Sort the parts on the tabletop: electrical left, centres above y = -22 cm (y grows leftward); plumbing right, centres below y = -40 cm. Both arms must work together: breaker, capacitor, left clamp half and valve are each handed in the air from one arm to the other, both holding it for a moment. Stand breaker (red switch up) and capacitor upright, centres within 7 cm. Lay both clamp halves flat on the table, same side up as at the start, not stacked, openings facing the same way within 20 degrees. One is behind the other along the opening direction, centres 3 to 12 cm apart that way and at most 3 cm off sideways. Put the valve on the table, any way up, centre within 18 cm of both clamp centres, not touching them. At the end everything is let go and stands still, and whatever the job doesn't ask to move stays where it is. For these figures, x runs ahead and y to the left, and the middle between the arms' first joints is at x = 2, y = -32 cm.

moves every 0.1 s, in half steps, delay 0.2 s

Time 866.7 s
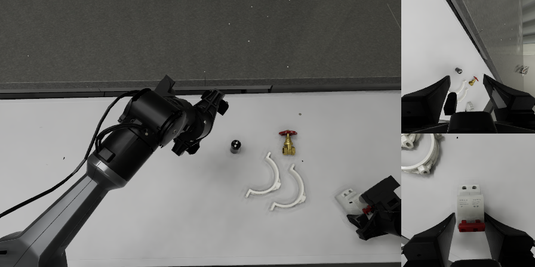C566 R599678270483594530587500550043 L502628313526585546558448563072

R502498500500500498465
R502498500500500500467
R502500500500500500467
R502500500500500500467
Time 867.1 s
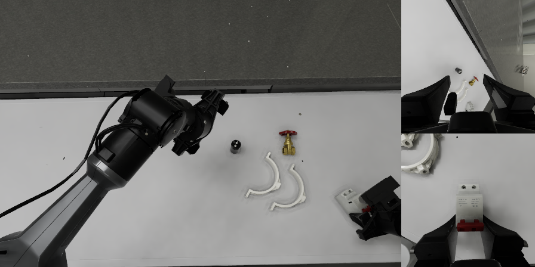C566 R599678270483594530587500550034 L502628313526585546558448563072

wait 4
R500480500 L493504514508504504500
R500462500 L489510525516508509500
R493446514500490496490 L480514543527516515500
R486436531502482494490 L471518555535520522500
R478440547504474490490 L465516558539524524495
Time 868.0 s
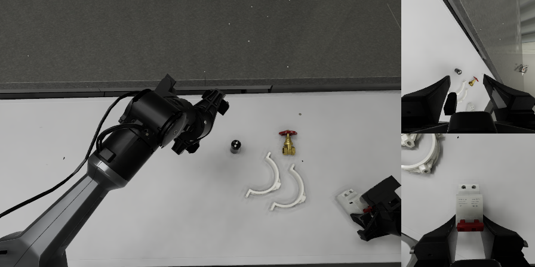C566 R599675270483594529586499551034 L502629315526583549562447557072

R473448555506470490490 L463512560541524524495
R469456561507468488490 L463506556541526524493
R467458562509468488490 L465498552543526526500
R463464564508470490490 L468492546543528526495
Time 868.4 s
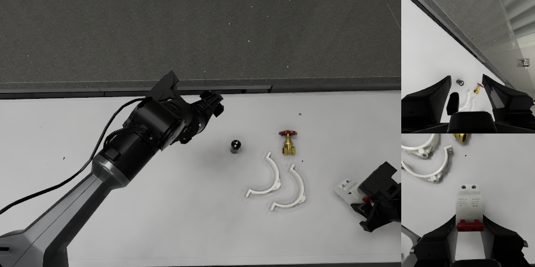C566 R595668278484595528575494566034 L498635322524577560576447538066

R459468562508470490490 L468488542543528526500
R457472562508470490490 L470486539543530524500
R455472560510470491490 L472484537541530524500
R453472560512472491490 L476482531541532526500
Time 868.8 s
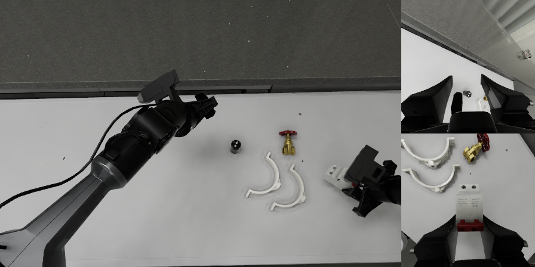C566 R589665287483595528560488579034 L494637328524568569587453516061

R451470560512472491490 L481482527541532526500
R451470558514472491490 L485482521541534526500
R449470558514472491490 L487482517539536526500
R447470555514472493490 L489482511539536524500
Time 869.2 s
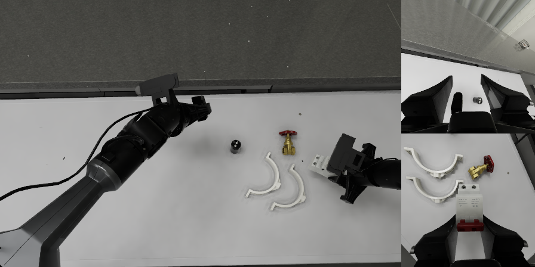C566 R579663296482594528544483588034 L491640332529559575594466491061

R445468555516472493490 L492482508539536524500
R443468553516474493490 L496482502539536522500
R439466551518474493490 L500484500539538524500
R437466549518474493490 L504484494537540522500
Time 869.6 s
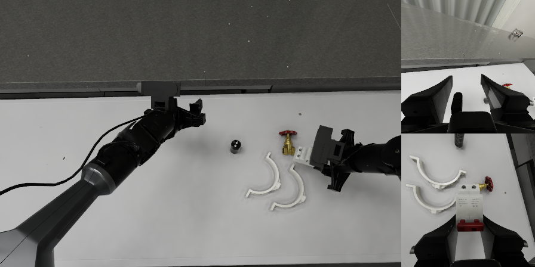C566 R569661302480594528528478594034 L489641333536551578593482469061

R438464547518474493490 L507484488537540520500
R438462545520476493490 L509486480535540520500
R436462543520476495490 L511488477535540518500
R434460543520476495490 L511490473535540518500
